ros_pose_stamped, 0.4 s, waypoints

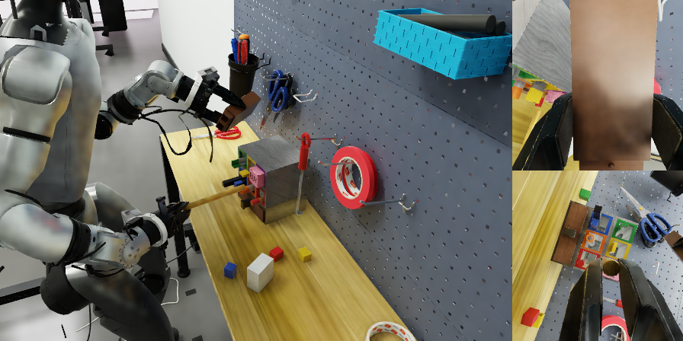R 176 -53 95, 67 72 -14, -11 29 95, 12. L 304 49 245, 85 -26 -47, 36 -36 86, 51. Camera 162 -711 605, 20 81 -55, 97 -24 0
right_pose: {position: {x: 0.1757, y: -0.0527, z: 0.0954}, orientation: {x: 0.176, y: 0.735, z: 0.571, w: 0.322}}
right_gripper: {position: 0.0121}
left_pose: {position: {x: 0.3036, y: 0.0494, z: 0.2446}, orientation: {x: 0.744, y: 0.423, z: 0.356, w: 0.374}}
left_gripper: {position: 0.0510}

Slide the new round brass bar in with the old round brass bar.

right_pose: {position: {x: 0.1774, y: -0.0446, z: 0.0737}, orientation: {x: 0.206, y: 0.724, z: 0.580, w: 0.311}}
right_gripper: {position: 0.0000}
left_pose: {position: {x: 0.3036, y: 0.0494, z: 0.2448}, orientation: {x: 0.744, y: 0.423, z: 0.357, w: 0.375}}
left_gripper: {position: 0.0386}
